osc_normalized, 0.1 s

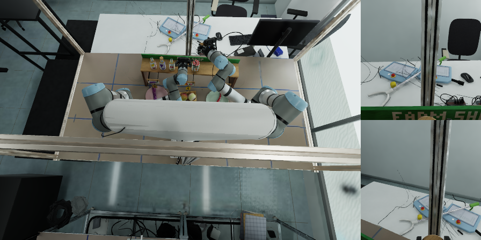R 664 -96 544, 83 36 -43, 39 -92 0, 31. L 668 36 355, 90 -3 -43, -4 -100 0, 53. Camera -233 23 1540, 29 2 -96, 4 -100 -1

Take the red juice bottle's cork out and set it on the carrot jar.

[0.000, 0.000, 0.000, 0.000, 0.000, 0.000, 0.60, -0.024, 0.000, 0.025, -0.001, -0.004, 0.000, -0.31]
